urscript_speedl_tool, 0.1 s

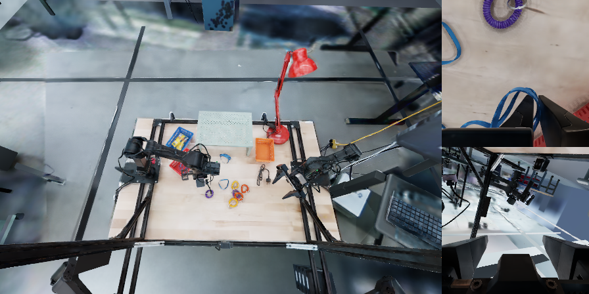R 278 845 176, -82 2 -58, 55 32 -77, 79. L -107 947 272, -1 100 1, -99 -1 -16, 4. Camera 1043, 0 90 43, 100 0 0

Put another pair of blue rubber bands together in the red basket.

speedl(in_tool([0.000, 0.000, 0.000, 0.00, 0.00, 0.00]), a=5) # right
rq_move(0) # right
speedl(in_tool([-0.158, 0.206, -0.008, -0.02, 0.04, 0.09]), a=5) # left
rq_move(255) # left
